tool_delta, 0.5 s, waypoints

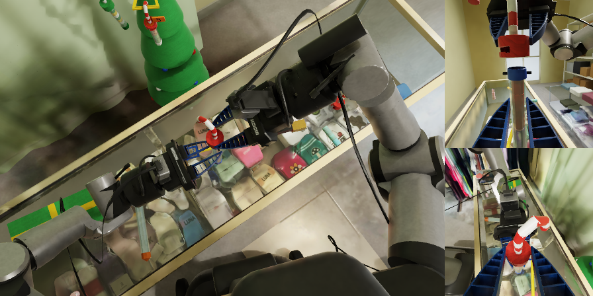R -7 617 187, -78 58 -26, -32 0 95, 36. L -17 708 182, 90 -18 40, 41 0 -91, 22. Camera 910, 0 97 25, 100 0 0

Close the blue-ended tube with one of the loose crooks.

R498501501500500500464 L499498499500500500478
